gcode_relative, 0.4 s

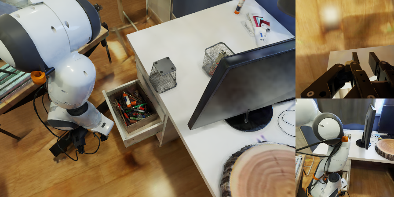R 334 -12 -243, 3 11 -99, -88 47 2, 25. Camera 680 -92 681, -30 35 -89, 75 67 1

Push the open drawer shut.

G91 G1 X17.8 Y39.7 Z-15.5 A3.3 B-1.3 C0.1 S24.3
